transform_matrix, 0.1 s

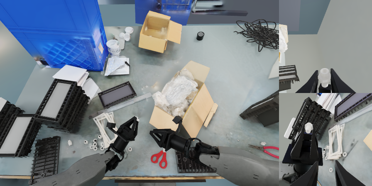R 340 4 208, 47 82 -33, 39 -53 -76, 26. L 391 86 230, 76 -51 41, -27 32 91, 18. Base. Head 0 58. Camera 160 62 819, 53 1 -85, 2 -100 0
right matrix: 0.795 0.389 0.465 0.340 -0.222 -0.527 0.820 0.004 0.564 -0.756 -0.333 0.208; gripper: 0.026
left matrix: 0.598 -0.268 0.756 0.391 0.795 0.323 -0.514 0.086 -0.106 0.908 0.406 0.230; gripper: 0.018
base: 0.000 0.000 0.000
head: 0.000 1.016

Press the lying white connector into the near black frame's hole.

right matrix: 0.794 0.349 0.498 0.341 -0.313 -0.467 0.827 0.004 0.522 -0.812 -0.261 0.219
left matrix: 0.591 -0.269 0.760 0.381 0.795 0.355 -0.493 0.079 -0.137 0.895 0.424 0.222; gripper: 0.013
